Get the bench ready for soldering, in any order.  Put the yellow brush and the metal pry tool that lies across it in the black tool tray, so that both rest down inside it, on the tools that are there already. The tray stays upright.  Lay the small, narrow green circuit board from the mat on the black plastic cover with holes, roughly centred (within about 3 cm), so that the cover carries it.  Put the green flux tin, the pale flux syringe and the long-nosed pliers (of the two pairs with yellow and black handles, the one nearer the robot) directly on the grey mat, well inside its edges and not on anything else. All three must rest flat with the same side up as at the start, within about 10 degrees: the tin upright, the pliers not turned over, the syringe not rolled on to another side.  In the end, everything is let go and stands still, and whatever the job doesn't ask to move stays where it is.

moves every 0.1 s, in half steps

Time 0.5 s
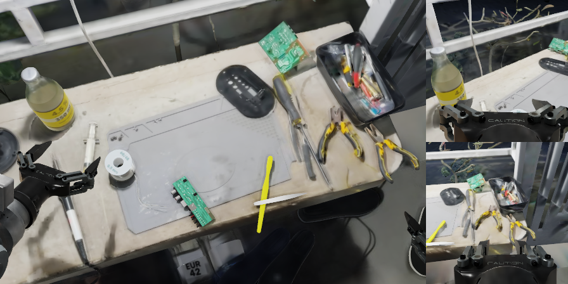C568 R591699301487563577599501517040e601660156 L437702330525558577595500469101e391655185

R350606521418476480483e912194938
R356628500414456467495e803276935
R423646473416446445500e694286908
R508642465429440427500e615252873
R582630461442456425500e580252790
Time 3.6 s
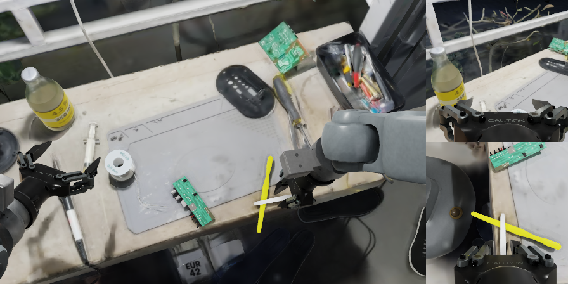C568 R535740313472596495480499598029e614606286 L437702330525558577595500469101e391655185

R500510502
R500504502e504510499
Re505508497
hold
hold
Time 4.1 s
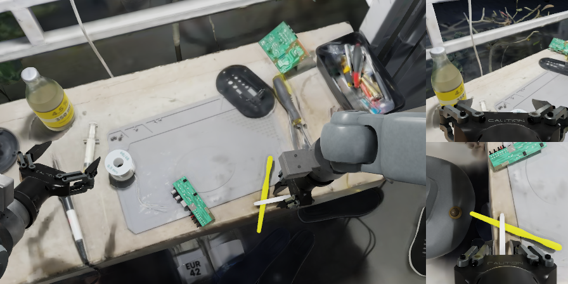C568 R534741313472596495480499598029e614608286 L437702330525558577595500469101e391655185

hold
R502500500500500498472
R502500500500500498472
R500500498500500500484
R498500498500500500492
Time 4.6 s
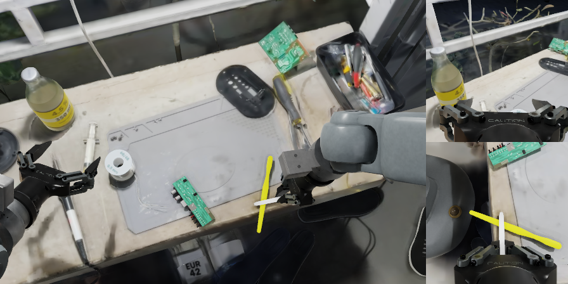C568 R535741314473596495480499598010e614607285 L437702330525558577595500469101e391655185

R498500498500500500492
R498500500500500500492
R498474500
R498448498
R495438503
R495444503
R496468501
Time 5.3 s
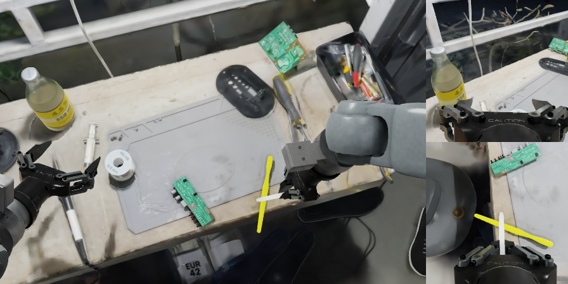C568 R535731313473596495480499598010e616602283 L437702330525558577595500469101e391655185

R496486501
R496496497
R498496500
R498496502
R498496502
R498496502
R498496502
R498496502
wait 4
R510490512500504500492
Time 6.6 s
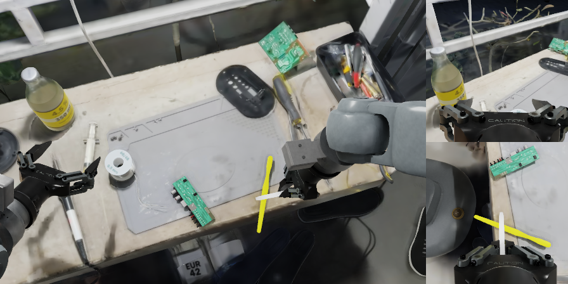C568 R535730314473596495481499598010e617601282 L437702330525558577595500469101e391655185

R522480526500510500492
R546462561500528500492
R563448582500542500492
R576450602502554498492
R578460603503558496492
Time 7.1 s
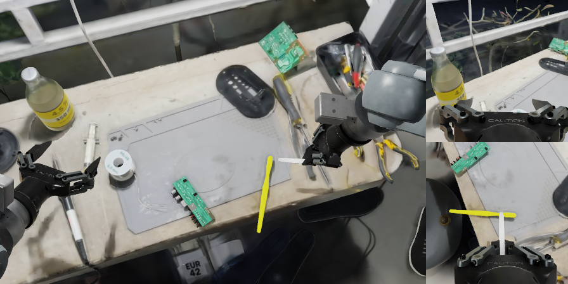C568 R548720331473596503514501599010e623598276 L437702330525558577595500469101e391655185

R578480601501558496492
R577492598500558498492
R579500595500560498492
R580502593500560498492e492508509
R581502597500560498492e469482527
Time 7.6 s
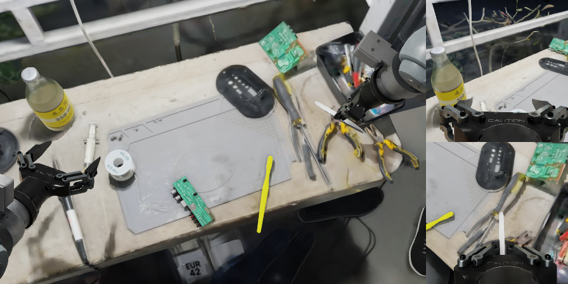C568 R567717356479596516564501577010e623600276 L437702330525558577595500469101e391655185

R588502600499558494492
R597498608501554494492
R599498610501552494492
R590530592501538494492e432514555
R576558578501522494492
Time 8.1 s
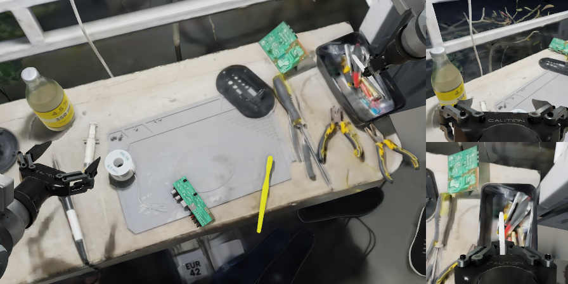C568 R586720381488597523590500544010e609599287 L437702330525558577595500469101e391655185

R549572535499512496492
R525564510
R506542501e475518516
R502530498e473506516
R508514499
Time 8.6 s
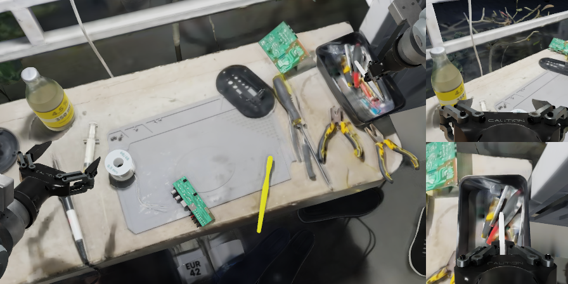C568 R590731384490597523591499541010e603607293 L437702330525558577595500469101e391655185

R508504499
hold
hold
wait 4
R500502500498500500516
R500502500498500500516
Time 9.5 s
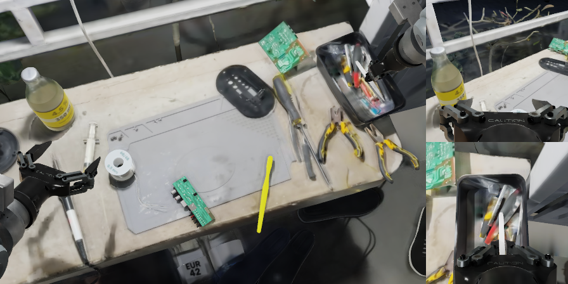C568 R591731384491597522591499541016e602607293 L437702330525558577595500469101e391655185

R500502498500500500513
R505504497e493494503
R505504497e493494503
R505504495
R505504497
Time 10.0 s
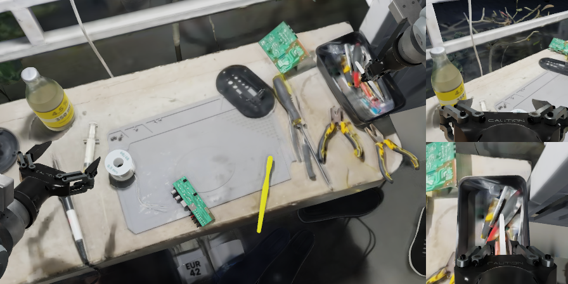C568 R590731385490597523591500541024e602605293 L437702330525558577595500469101e391655185

R505504497
R505504495
R505504497
R505504497
R505504497
R505504497
R505504497
R505504497
R505504497
R503474494
R501446494
R470418473502508500500
R443412444502514500500
R406448409499514504500e517404460
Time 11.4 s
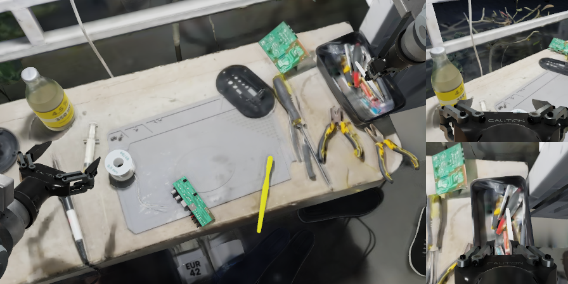C568 R585718376494597524595498532025e606592287 L437702330525558577595500469101e391655185

R398480397501518504500e503424470
R404502384498518500500
R402502386498520502500
R399502391500522502500
R401504392500522502500
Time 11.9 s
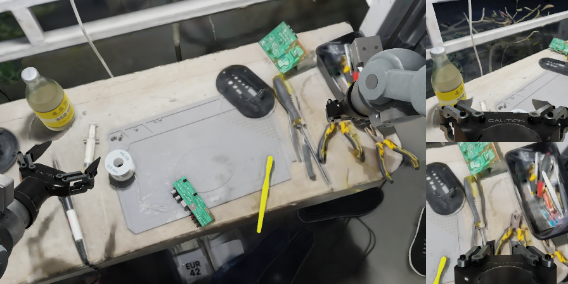C568 R565718352499597525599498512025e606580283 L437702330525558577595500469101e391655185

R399510391500520502500e516526503
R403512392500520502500e523552508
R399524387499522506500
R401526392499520504500
R405526392498516502500e484584536
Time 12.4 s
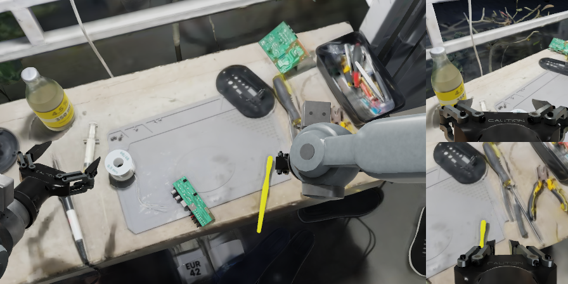C568 R540723324505596526599498488025e604590288 L437702330525558577595500469101e391655185

R410524399498514502500e488606533
R428520421497510504500
R448510449499504504500
R475502480e501538504
R491500490e511530498
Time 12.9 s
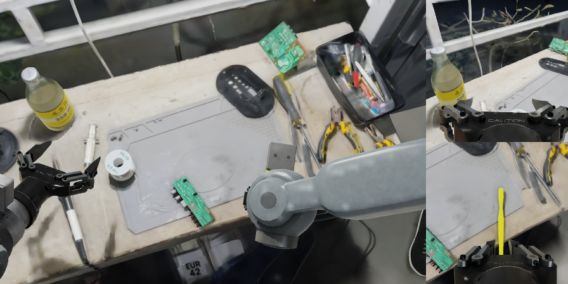C568 R528727310506597525598499482025e601606293 L437702330525558577595500469101e391655185

R496498499
R495496503
R497496504
R497496504
R497496504
R497496504
R497496504
R497496504
R500496502
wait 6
R504506513500500498510
R505514527500500498510
